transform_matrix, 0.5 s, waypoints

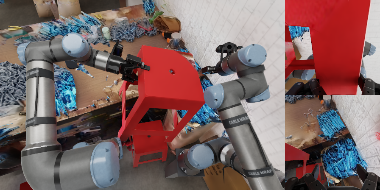R 378 -368 414, 47 -2 -88, 1 -100 3, 87. L 280 -16 517, -17 -96 -23, 1 -23 97, 75. Camera -152 8 1061, 51 -1 -86, 1 -100 2
right matrix: 0.885 0.011 0.465 0.378 0.021 -1.000 -0.017 -0.368 0.465 0.025 -0.885 0.414; gripper: 0.087
left matrix: 0.986 0.010 -0.165 0.280 -0.158 -0.230 -0.960 -0.016 -0.048 0.973 -0.225 0.517; gripper: 0.075

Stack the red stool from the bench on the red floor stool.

left matrix: 0.987 0.057 0.148 0.215 0.155 -0.138 -0.978 0.001 -0.035 0.989 -0.145 0.360; gripper: 0.035
